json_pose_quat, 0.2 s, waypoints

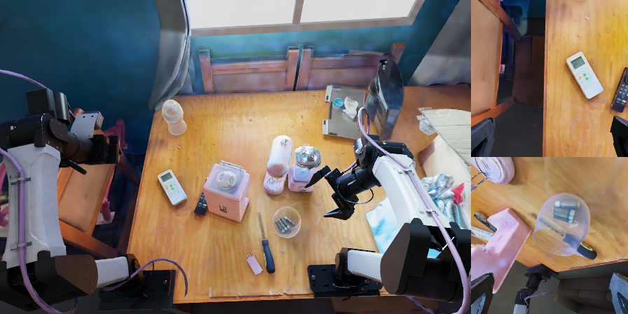R 184 -232 167, 0 57 -82, -80 -50 -35, 90. L 272 347 303, 44 -1 -90, 3 -100 2, 90. Camera -120 -10 861, 55 1 -83, -3 -100 -3
{"right": {"position": [0.184, -0.232, 0.167], "rotation": [0.269, -0.855, 0.423, 0.135], "gripper": 0.090}, "left": {"position": [0.272, 0.347, 0.303], "rotation": [0.007, 0.975, 0.018, 0.223], "gripper": 0.090}}

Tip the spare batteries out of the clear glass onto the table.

{"right": {"position": [0.173, -0.182, 0.131], "rotation": [0.325, -0.715, 0.538, 0.307]}}
